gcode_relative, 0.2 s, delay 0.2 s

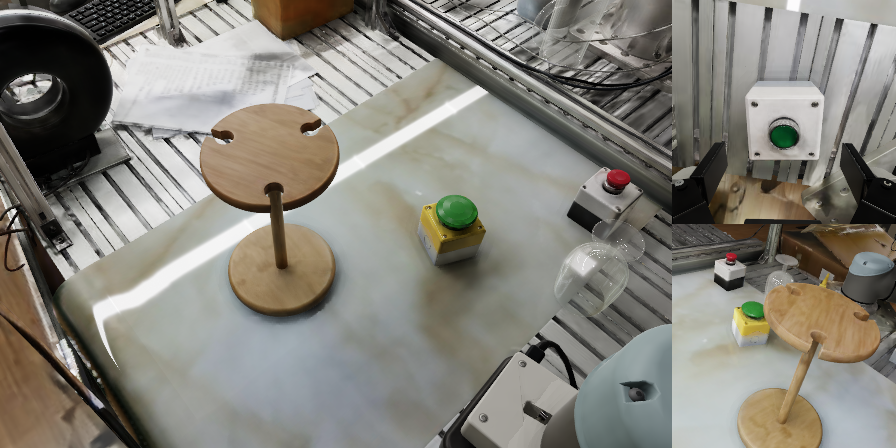R 111 235 108, 0 0 -100, 15 -99 0, 87. Camera 154 404 718, 44 -41 -80, -66 -75 2

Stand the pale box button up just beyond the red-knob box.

G91 G1 X0.6 Y0.0 Z-10.4 A0.0 B0.0 C0.0 S83.2
